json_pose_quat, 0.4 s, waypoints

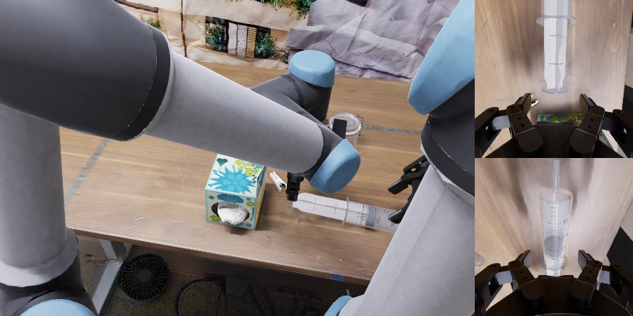R 432 -224 84, 5 49 -87, -100 9 0, 70. L 451 -18 84, 0 0 -100, -100 9 0, 70. Camera -119 0 713, 70 13 -70, 18 -98 -1
{"right": {"position": [0.432, -0.224, 0.084], "rotation": [0.190, -0.654, 0.712, 0.172], "gripper": 0.070}, "left": {"position": [0.451, -0.018, 0.084], "rotation": [0.001, 0.675, -0.737, -0.001], "gripper": 0.070}}

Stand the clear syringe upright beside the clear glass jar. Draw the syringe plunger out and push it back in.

{"right": {"position": [0.431, -0.224, 0.034], "rotation": [0.190, -0.651, 0.714, 0.173], "gripper": 0.062}, "left": {"position": [0.451, -0.018, 0.034], "gripper": 0.064}}
